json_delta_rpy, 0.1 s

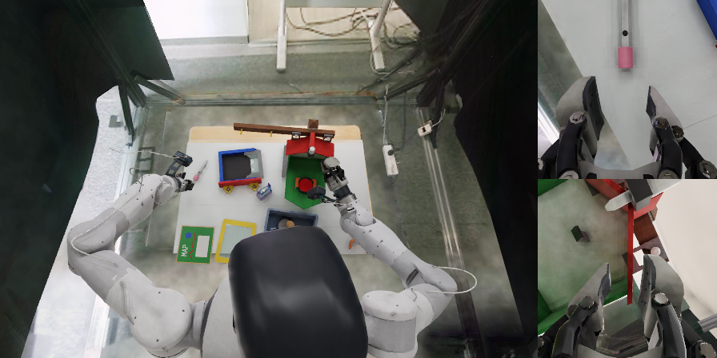R 536 -183 211, 86 43 26, -4 -45 89, 26. L 523 358 54, 48 -23 -84, -44 -90 0, 43. Camera 29 17 1239, 39 1 -92, 0 -100 -1

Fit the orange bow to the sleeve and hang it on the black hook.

{"right": {"position": {"x": -7.0, "y": -5.6, "z": -2.9}, "rotation": {"roll": 1.4, "pitch": 2.6, "yaw": -1.8}, "grip": 0.20}, "left": {"grip": 0.35}}
